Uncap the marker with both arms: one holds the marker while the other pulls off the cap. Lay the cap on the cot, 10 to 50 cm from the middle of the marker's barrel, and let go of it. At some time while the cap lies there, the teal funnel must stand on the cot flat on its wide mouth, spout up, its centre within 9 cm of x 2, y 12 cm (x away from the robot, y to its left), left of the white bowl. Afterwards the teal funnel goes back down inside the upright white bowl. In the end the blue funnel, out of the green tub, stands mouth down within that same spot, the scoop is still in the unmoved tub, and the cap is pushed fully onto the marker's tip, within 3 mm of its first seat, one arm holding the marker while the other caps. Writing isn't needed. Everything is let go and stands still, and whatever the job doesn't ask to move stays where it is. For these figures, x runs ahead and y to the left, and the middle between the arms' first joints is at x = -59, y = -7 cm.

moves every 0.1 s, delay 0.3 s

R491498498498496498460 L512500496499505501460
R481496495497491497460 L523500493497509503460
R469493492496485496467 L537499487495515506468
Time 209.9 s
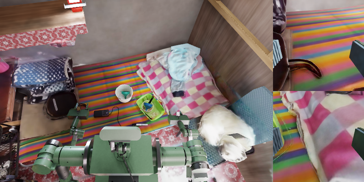C559 R591812383500560580600500500086e602803251 L388810400501537593600500499086e386805250

R461492490494481494486 L549498483494520507486
R455490489493478492494 L556499481493523508493
R452489488492476492500 L558499480493524508500
R451488487492476492500 L559498480493525508500
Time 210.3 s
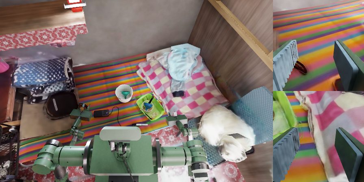C559 R582811380491565575599495516042e607803256 L401809396514542590598503483043e378804252

R451487487493476492500 L559499480493525508500
R450488488493476492500 L559501481494524508500
R451489488492476492500 L558504481494524508500
R453491488492476492500 L558506481493524508500e494497564
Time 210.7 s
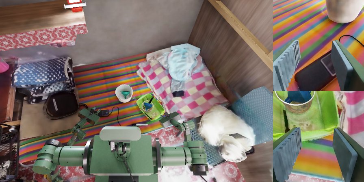C559 R562807374476576560586487550039e610805276 L427809388539554575585509449039e362802264

R455493489493475492500 L557508481493524508500e503496566
R458499490493475493500 L556511482494524508500
R462505490492476493500 L556513482494524507500
R471517491492476492500e494488535 L556515482494523507500
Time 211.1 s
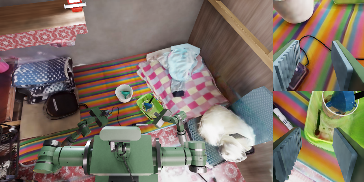C559 R543804369468586540561487578038e603805301 L453812379556566551561510421039e359802289

R477526493492476492500e503488528 L556517482494523507500e546500541
R490535497493479492500 L552517483495522507500e552502530
R497540498494481493500 L548515483495519506500
R500533498495486495500 L535511489496514504500
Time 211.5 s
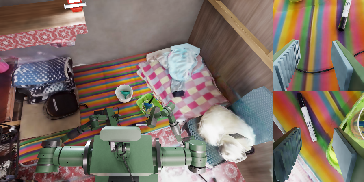C559 R529810364468593516527493596038e597801317 L478818371561575523529506404039e368800312

R499523499496490496500 L524507493497510503500e534501506
R499511500498495498500e505496506 L511504497499505502500e524504496
R499502500e505497504 L504501498
L498502500
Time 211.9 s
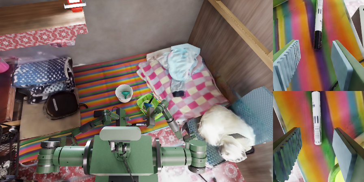C559 R527824364474597501502500600038e600799321 L496824365559581503504500400039e385800322

L498501501
L498501500
hold
hold
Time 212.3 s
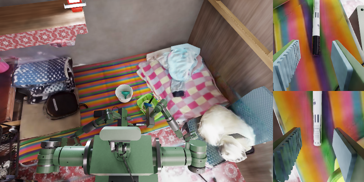C559 R527826364475597499499501600038e601799322 L499824364559581500502499400039e391800321

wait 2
R497509499 L502510501
R493518499501500500500 L504520501
R492522499 L507525500e514509481
R492523499 L510525499e519510478
R493522499 L513520498
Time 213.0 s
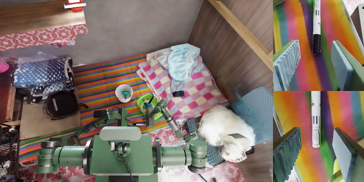C559 R526828364475597500500500600038e601799321 L499827365559581501501500400039e391801320

R494519499 L514516498
R496514499 L509512500e516504489
R498511500 L504510500e514504487
R500506500500499500461 L502506499499500500461
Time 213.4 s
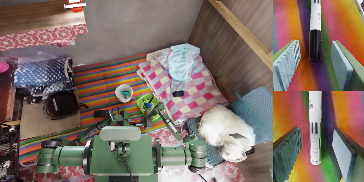C559 R523837364475597500500500600038e601801318 L502837365558582500502499400039e396804314

R500501499500499500461 L501502499500500500461
R500500500500500500477 L500500500500500500477
R500500500500500500485 L500500500500500500484
R500500500500500500486 L500500500500500501484
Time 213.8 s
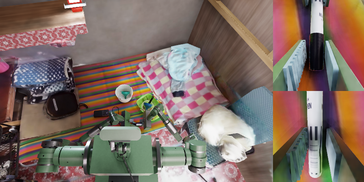C559 R522841364475597500499500600019e600801316 L504840365558581501501500400020e400805311

R500500500500500500486 L500500499500500501484
L500500500
hold
hold
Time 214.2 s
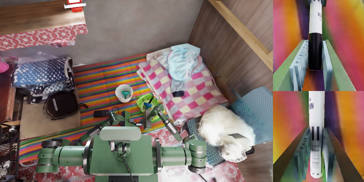C559 R522841364475597500499500600015e600801316 L504840365558581501501500400017e400805311

hold
R500492500 L500493500
R500485500 L500485500
R500484500 L500484500
R500484500 L500484500e510501496
R500491500 L491491500e503503492
R500498500 L482498500
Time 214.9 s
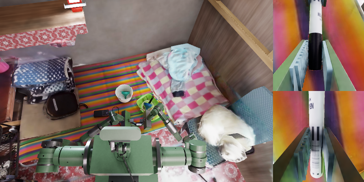C559 R522837363475597500499500600015e600801317 L504837364558582500501499400017e400805311

L477500500
R503501500 L474501500
L477500500
L480501500
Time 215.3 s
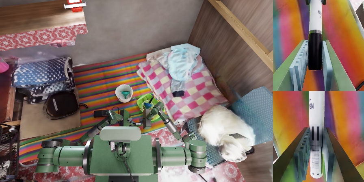C559 R521833363474597500499500600015e599800319 L500833364558581500501499400017e400805310

L489501500
L497500500
hold
hold
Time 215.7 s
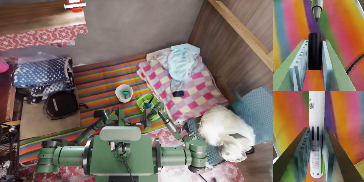C559 R522834364475597500499500600015e599800319 L491833365558582501502500400017e393806309

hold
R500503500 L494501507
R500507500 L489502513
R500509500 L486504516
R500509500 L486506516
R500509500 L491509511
